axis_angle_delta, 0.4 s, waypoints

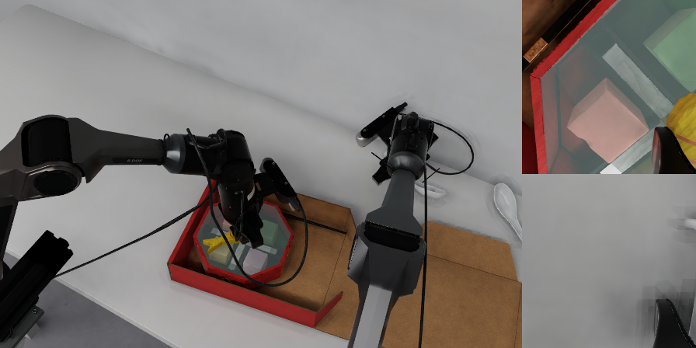R 599 -202 19, 41 4 -91, 81 -47 34, 32. L 293 -5 66, 6 -3 -100, -61 -79 -2, 24. Camera -201 -297 984, 54 28 -79, 46 -89 0

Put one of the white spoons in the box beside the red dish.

right position: -0.1 0.0 0.0; rotation: 0.34 -0.04 -0.94 0.7; gripper: 3.2
left position: 0.3 -0.2 1.3; rotation: -0.77 -0.60 0.21 2.1; gripper: 1.0
